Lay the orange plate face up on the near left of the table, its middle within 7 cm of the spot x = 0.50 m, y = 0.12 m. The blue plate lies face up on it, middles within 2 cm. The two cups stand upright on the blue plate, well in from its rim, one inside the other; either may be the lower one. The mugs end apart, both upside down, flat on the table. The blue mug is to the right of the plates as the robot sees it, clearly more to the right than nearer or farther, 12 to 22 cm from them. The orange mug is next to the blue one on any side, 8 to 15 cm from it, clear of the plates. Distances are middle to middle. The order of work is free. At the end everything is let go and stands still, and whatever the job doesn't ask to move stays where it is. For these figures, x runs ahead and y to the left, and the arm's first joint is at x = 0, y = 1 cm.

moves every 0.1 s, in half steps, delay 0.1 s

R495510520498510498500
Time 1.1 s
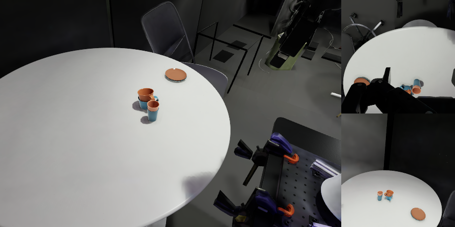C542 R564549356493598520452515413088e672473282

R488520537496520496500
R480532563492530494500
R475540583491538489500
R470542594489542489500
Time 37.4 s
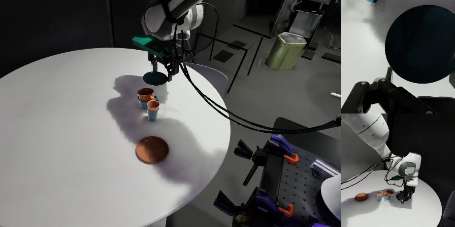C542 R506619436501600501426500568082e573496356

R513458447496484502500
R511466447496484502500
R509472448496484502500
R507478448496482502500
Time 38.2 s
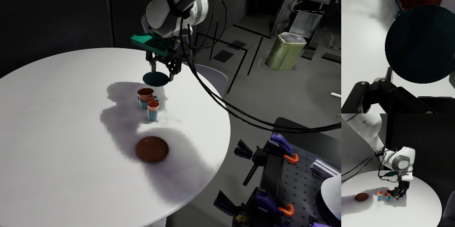C542 R506613425501600501419500558082e576487350

R505486418496474502500
R505486416498472502500
R506486410498470502500
R504486402498468502500
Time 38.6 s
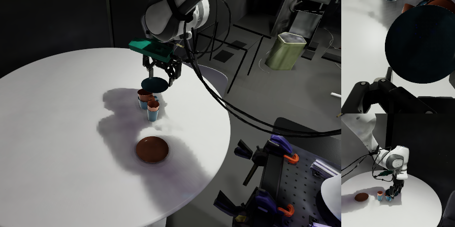C542 R504613416501600501413500550082e577483347

R505486394498464502500
R505486390498464502500
R507486390498464502500
R507486392498464502500
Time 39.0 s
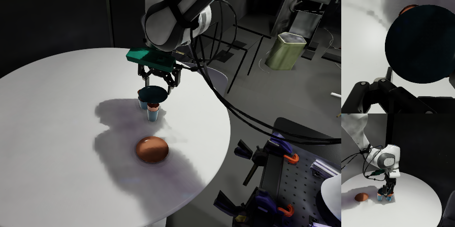C542 R503613402501600501407500536082e578479342

R508488400498466502500
R510490408498468500500
R509494416498470500500
R509498422498472502500
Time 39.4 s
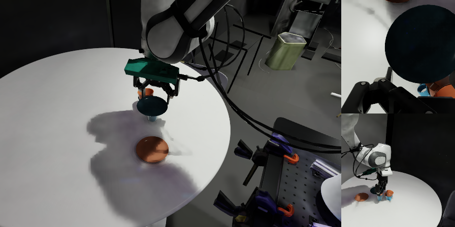C542 R501614388501600501403501523082e579476337

R509506426498474502500
R508512428498474502500
R508518432498474500500
R506522434498476500500
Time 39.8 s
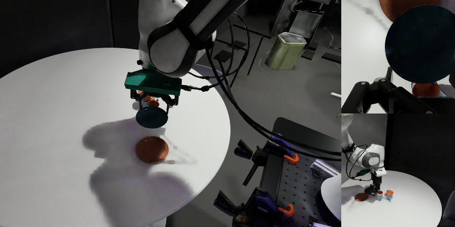C542 R501616378501600501401501512082e579475334

R504530436498476502500
R504534438498476502500
R503530452498480502500
R502532460498482500500
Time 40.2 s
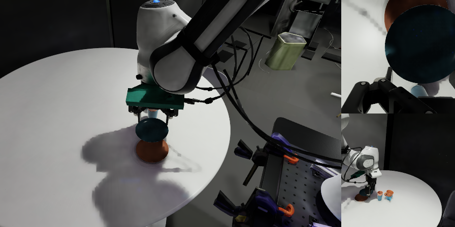C542 R501621369500600500400500503082e578475333

R502530470500484500500
R500528474500486500500
R499526476498488500500
R499520480498490502500
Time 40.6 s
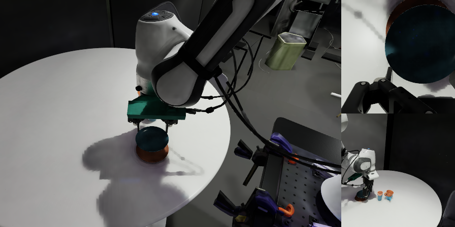C542 R501625365501600501400501497082e576477332

R501520486498492502500
R501520490498492502500
R502520492498494500500
R502522492498494500500
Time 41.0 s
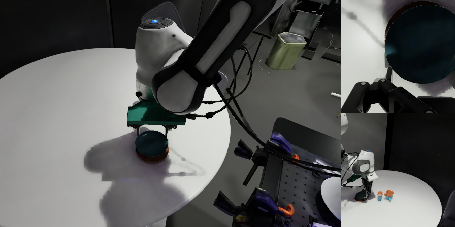C542 R501628363500600501400500496082e575478332

R500518494498494500500
R498512494498494500500
R496506496498494500500
R496502496498494502500
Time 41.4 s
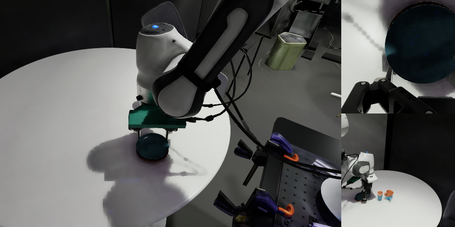C542 R501630363501600500400501496082e574479332

R494502496500494502500
R496502496498494502500
R498502496
hold
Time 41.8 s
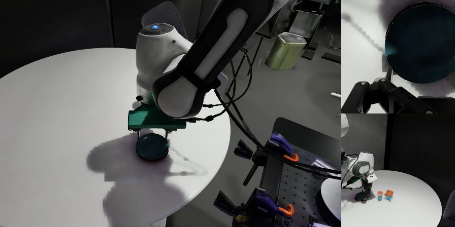C542 R501630363500600500400500495082e574479332

hold
hold
hold
hold
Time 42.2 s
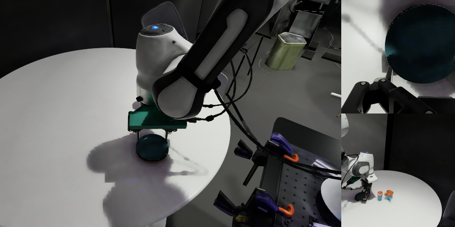C542 R501630362500600500400500493082e574479333

hold
hold
hold
hold
R498500500500500500506
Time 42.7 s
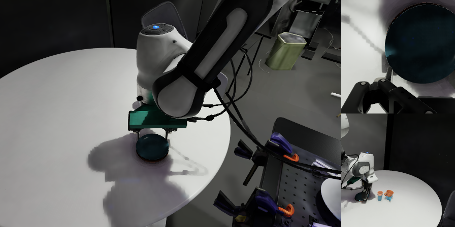C542 R501630362500600499400500493082e574479333

R500500500500500500506
R500500500502500500505
hold
R499486510
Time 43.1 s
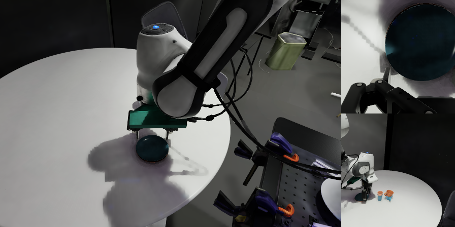C542 R501630362500600499400500493088e574479333

R499474518
R498448534500504498500
R501424550500506498500
R506414566500510496500
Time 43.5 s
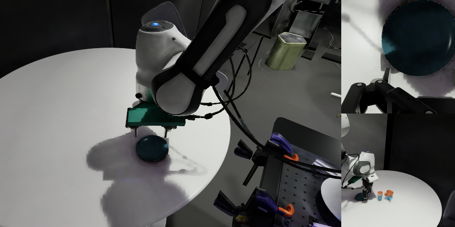C542 R499628364499600500400499494088e574479333

R509414575500514496500
R512426571498516496500
R510442561498514496500
R509456549498512494500
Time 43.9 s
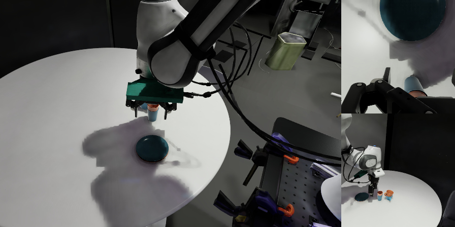C542 R499618375498600500400498501088e578476335

R510468537498508494500
R508474529498508494500
R509478525498508496500
R509480523498506496500
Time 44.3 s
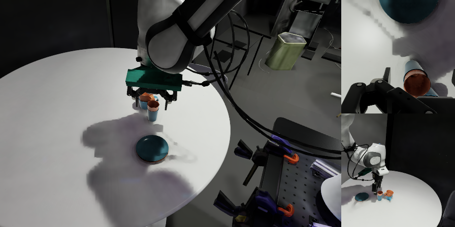C542 R498614381498600501400498505088e580475336

R509480521498506496500
R509482521498506494500
R509482521498506494500
R509482521498506494500
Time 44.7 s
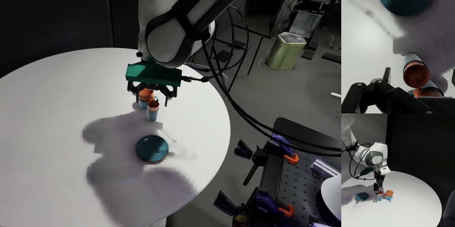C542 R498613384498600501400498507088e580475336

R507486514498506496500
R507490508498504496500
R508492504498504496500
R508492502
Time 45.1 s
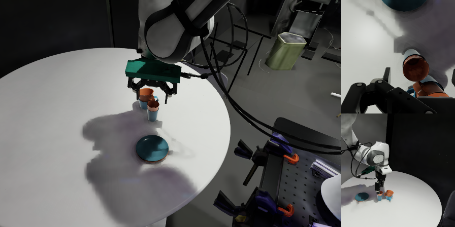C542 R498612386498600500400498509088e580475337

R508492502
R508492502
R508492502
R506494502
R504496500
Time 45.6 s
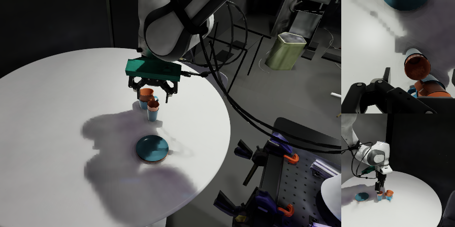C542 R499611387499600500400499509088e580475337

R502496498
R500498496
R500498496
hold
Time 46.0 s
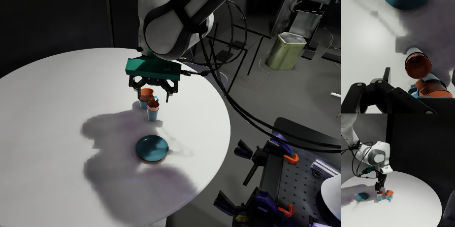C542 R499611387500600500400500510088e580475337

hold
hold
hold
hold
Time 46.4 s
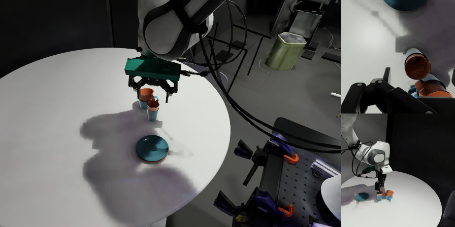C542 R499611386500600500400500510088e580475337

hold
R504500500
R504500500
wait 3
R504518500500498500473
R504536502500498500473
R502550504500498500477
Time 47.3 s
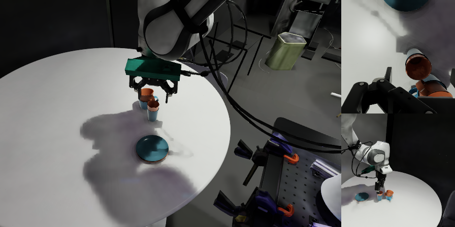C542 R500611386500600499401500510080e580475337

R496560506502498500486
R489558509
R485552511
R483536513
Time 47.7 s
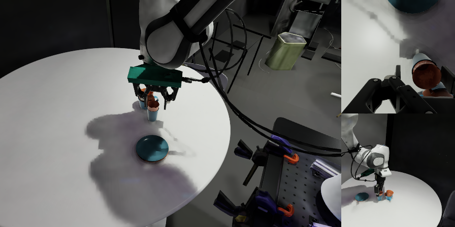C542 R502616385502600499401502510061e579477337

R483524513
R481518515
R481514513
R481514513502498504469
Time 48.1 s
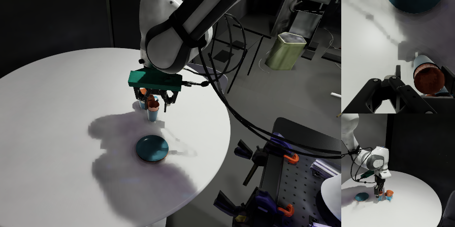C542 R502618385502600499401502510061e578478338

R481514513502498504469
R483514511502498504472
R487514509502498502482
R492510507500500502488
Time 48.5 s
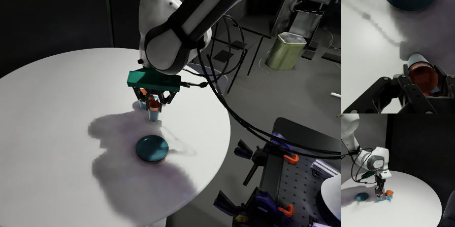C542 R500619386501600500400501510041e577478338

R496512504500500500489
R500494500500498500489
R502476494
R505464478500490500490
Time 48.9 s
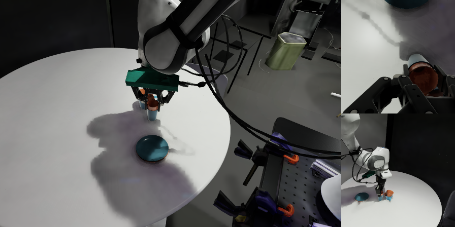C542 R499619387500600500400500510041e577479338

R506450462500482500490
R510444434500468500490
R518444411498456498490
R526448395498450498490
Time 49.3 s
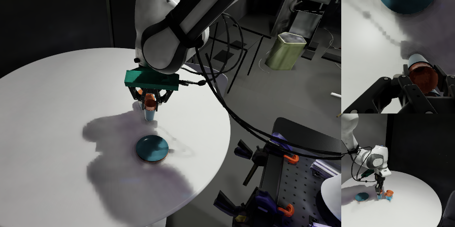C542 R497617383499600500400499500041e577477337

R535452390498446498490
R537458390500444498490
R539464394502444498490
R535468424502460500490
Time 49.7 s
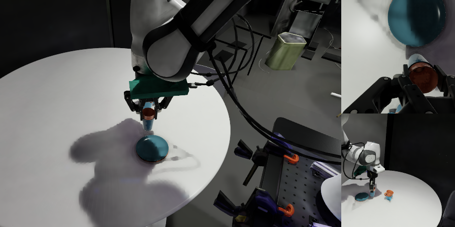C542 R497614368500600499403500474041e580473333

R534476432502464500490
R532480442502466500490
R531482446502466500490
R529482458502476500490
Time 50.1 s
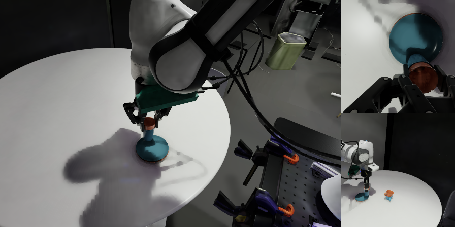C542 R498613359500600499410500457041e582471330

R526488468502482500490
R523494477502486500490
R523496481502488500490
R521496483502490500490
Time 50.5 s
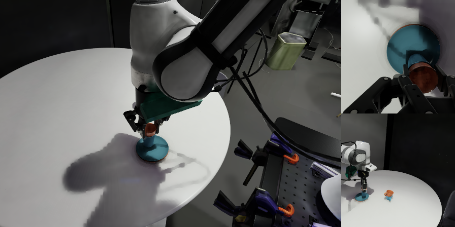C542 R499615354500600499414500450041e582471329

R519500487502494500490
R517502489
R515506491
R514510493
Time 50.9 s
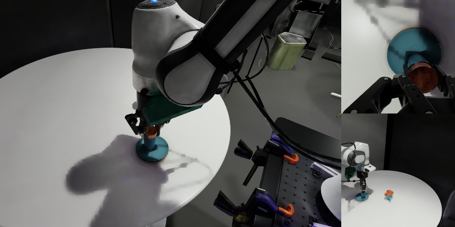C542 R500616354500600499415500448041e582471329

R514506493
R514500493
R514500493
R514500493
R514500493
R514500493
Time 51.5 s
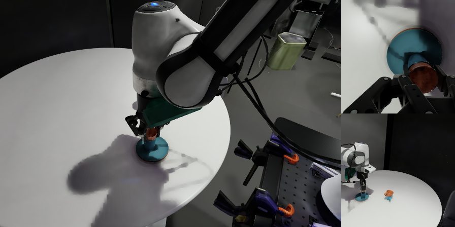C542 R500617353500600499415500448041e581471329

R514500493
R514500493
R514500493
R514500495
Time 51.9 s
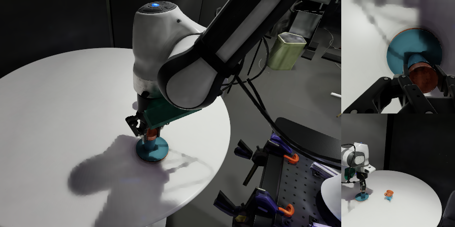C542 R500617353500600500415499447041e582471329

R514500493
R514500495
R514500495
R514500493
R514500495500500498523
R514500493500500498523
R514500495500500498522
R506496496500500500513
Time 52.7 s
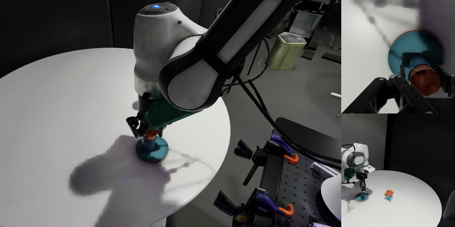C542 R501618353500600500415500447055e582471329

R500456500
R496420504
R495404522504500502524
R498398538504498502524
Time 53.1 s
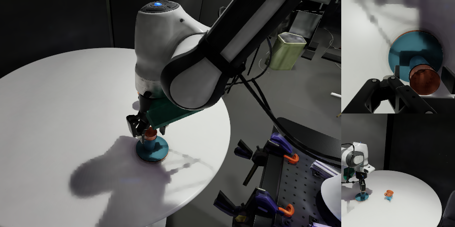C542 R501615353499600500416499446065e583470328

R498420560506498502521
R499446580508496502512
R498470594510494503500
R492482600510492505500
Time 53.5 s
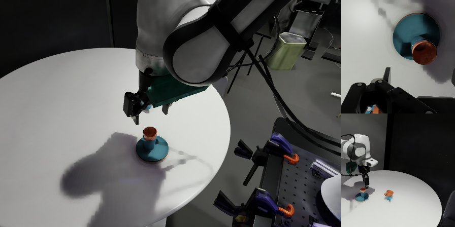C542 R499604361496600504416499446088e589466327

R484490601512492507500
R476494603511492509500
R474504605511492509500
R472510604512490507500
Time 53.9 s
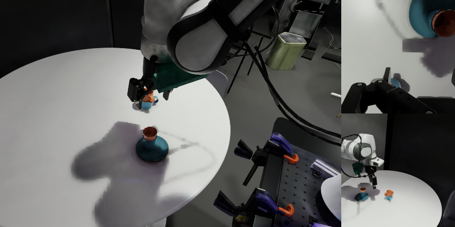C542 R499602374492599510417499444088e589467330

R469514606512490507500
R470516604512492507500
R473514578508494506500
R475514573508494504500
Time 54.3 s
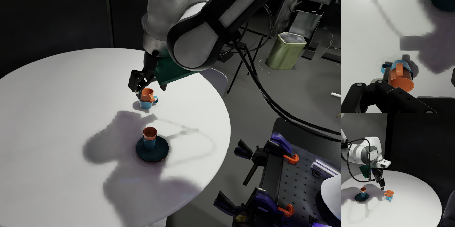C542 R497604387487598515419499441088e587469334

R476514567508494504500
R476512565508494504500
R478510559506494504500
R481510553506494504500
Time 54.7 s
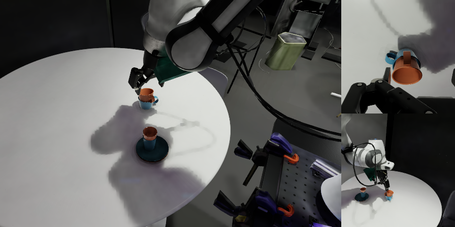C542 R495606394485597518420499440088e584472337

R483508547504496502500
R485506543504496502500
R485506541504496502500
R486504539504496502500
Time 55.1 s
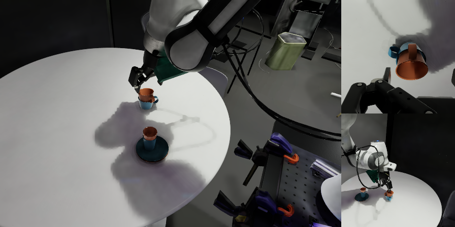C542 R494607399483597519421498439088e583474339

R486506539504496502500
R486504539504496500500
R488504533
R488502529
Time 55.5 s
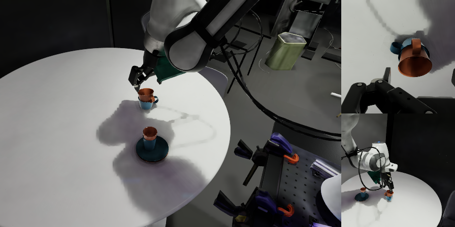C542 R493608401482596520421498439088e582475340

R491500523
R491498521
R491498521
R493498522
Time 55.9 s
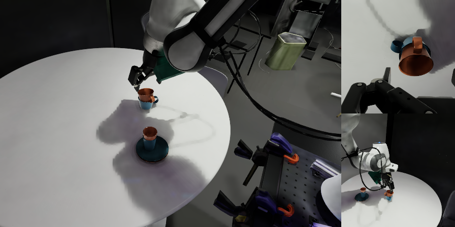C542 R493608402482596520421498439088e582476341

R493500518
R497502512
R498502506
hold
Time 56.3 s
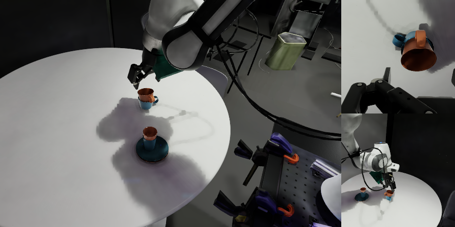C542 R492608405481596521422499438088e581476341

hold
R502498496
R502498496
R504498496
R504498496
R502498496
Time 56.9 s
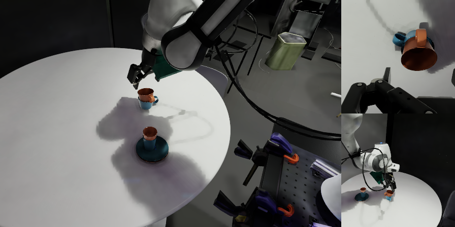C542 R492608405481596521422499438088e581477342

R502498496
R502496496
R500496496
R498514498500498502490
R498534498500496502490
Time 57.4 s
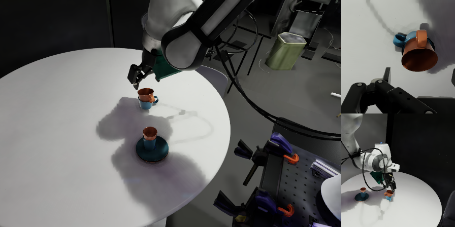C542 R492609405482596521422499438086e581477342

R496548500500496504493
R494558502
R490552505502496506500
R490542507502498506500
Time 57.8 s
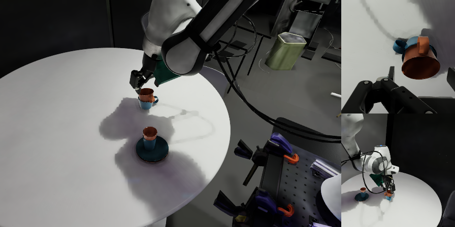C542 R493613404482596520423499437077e579479343

R487526509
R487514511
R489508511
R489506511
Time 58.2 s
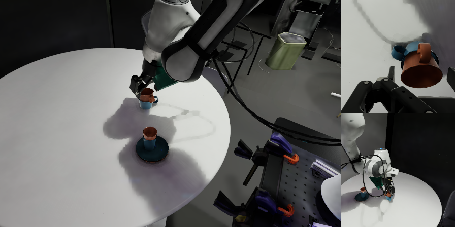C542 R493617404482596520423499436077e578481344

R491506509502498504471
R493508510502498504471
R496506508502498502474
R498506504500500500484
